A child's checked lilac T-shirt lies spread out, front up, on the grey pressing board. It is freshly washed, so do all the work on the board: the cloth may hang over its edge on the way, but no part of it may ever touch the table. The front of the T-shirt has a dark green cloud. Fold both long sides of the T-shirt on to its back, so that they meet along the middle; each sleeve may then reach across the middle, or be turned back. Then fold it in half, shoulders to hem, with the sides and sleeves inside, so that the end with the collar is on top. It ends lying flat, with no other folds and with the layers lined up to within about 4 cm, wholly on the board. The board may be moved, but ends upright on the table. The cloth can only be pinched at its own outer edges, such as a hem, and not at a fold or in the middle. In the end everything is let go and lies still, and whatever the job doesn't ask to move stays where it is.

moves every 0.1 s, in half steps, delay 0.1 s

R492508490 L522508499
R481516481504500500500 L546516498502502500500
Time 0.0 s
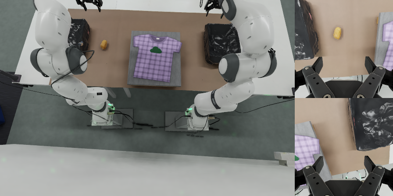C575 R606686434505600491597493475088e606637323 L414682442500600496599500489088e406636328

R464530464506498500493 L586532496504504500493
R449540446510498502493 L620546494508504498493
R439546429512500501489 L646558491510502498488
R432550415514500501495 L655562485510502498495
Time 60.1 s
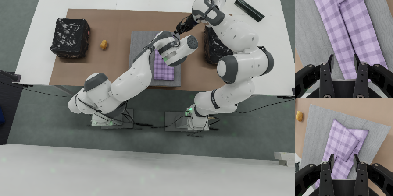C575 R555726438447585499578549539046e604637325 L530727387479594526581532451046e450652297

R496522544535432474500 L471512596469578481500
R496520544533430472500 L479510597473578479500
R496518542533430472500 L487510597475580477500
R494518542531430473500 L495508596477580475500
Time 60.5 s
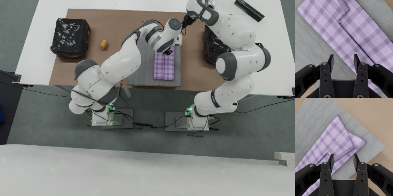C575 R554728441456590498566534568046e603639329 L526729403493598520563520425046e444646308

R492516540529428475500 L501506598481578475500
R492516540527428473500 L505500604485576473500
R494516538525428473500 L511494608489576473500
R494516538521426473500 L516492615493576472500
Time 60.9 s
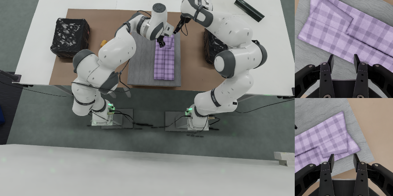C575 R553729445470595498536513592046e602641334 L523731421514599507529502404046e443646322

R492514536519426471500 L516496621497576474500
R492514536517430473500 L516502615501570478500
R492514536513434475500 L519506609503566482500
R493512530509448480500 L522506585503554486500
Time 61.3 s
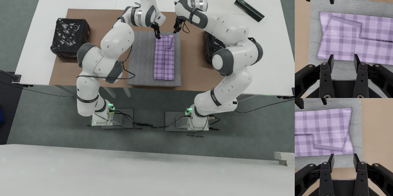C575 R552730448481598498506503600046e601642337 L522731437529596499500499400046e445650333

R495510528507458484500 L525504565503544488500
R499508524505474488500 L526498537504530492500
R501506520504484492500 L525490515502522496500
R501506518504492494500 L522486501502516498500
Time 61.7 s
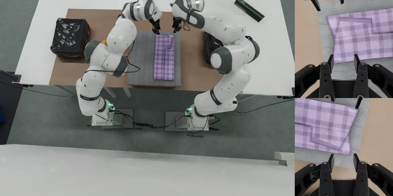C575 R552731450487599498487500599046e600644340 L522733447533594495484501401046e449657342

R501506516504494494500 L520482495500514498500
R501506514504494494500 L516484495500512496500
R501506514504496494500 L512486497500510498500
R499506512502496496500 L510490500500508498500
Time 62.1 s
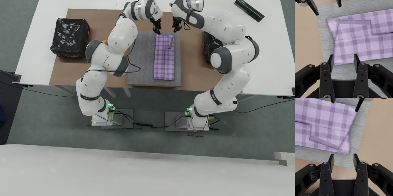C575 R552731450489599498485500599046e600644341 L524732447533594494480501402046e450658343

R498504510 L506494502
R498504508 L504498502
R500500504
hold
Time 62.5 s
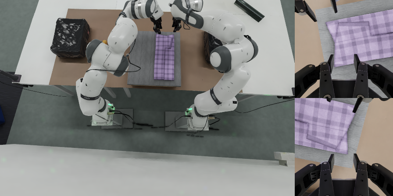C575 R552732452490599499483499599046e600645342 L525731447534594493477501403046e450658344

hold
R500498496
R500498496
R502500496
R502500496
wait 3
R500518500 L497516512
R498536504 L495534524
R494554508 L494552536
